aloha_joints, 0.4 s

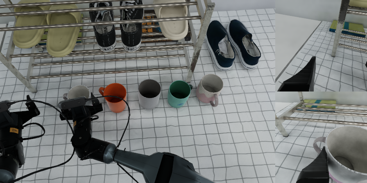R joints 67 158 -140 -70 53 91, 386 238 76, 89 21 -40, 23 -97 0, 79. L joints 21 71 -24 7 -20 -9, 322 426 172, 85 34 -40, 37 -93 0, 99. Camera 8 31 837, 47 0 -88, -2 -100 -1
[0.372, 1.232, -0.412, 0.117, -0.349, -0.149, 0.99, 1.165, 2.764, -2.440, -1.225, 0.931, 1.587, 0.79]

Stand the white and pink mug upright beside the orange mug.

[0.372, 1.232, -0.412, 0.117, -0.349, -0.149, 1.00, 1.160, 2.779, -2.450, -1.237, 0.910, 1.581, 0.38]
